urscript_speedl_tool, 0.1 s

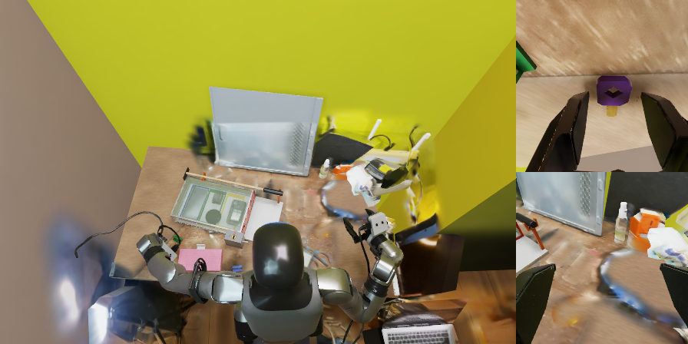R 303 965 385, -39 30 87, 92 4 40, 82. L -411 1144 345, -24 95 22, -65 1 -76, 43. Camera 1156, -2 87 50, 100 2 0

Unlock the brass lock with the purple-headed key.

speedl(in_tool([0.000, 0.000, 0.000, 0.00, 0.00, 0.00]), a=5) # right
rq_move(0) # right
speedl(in_tool([0.000, 0.000, 0.000, 0.00, 0.00, 0.00]), a=5) # left
rq_move(125) # left
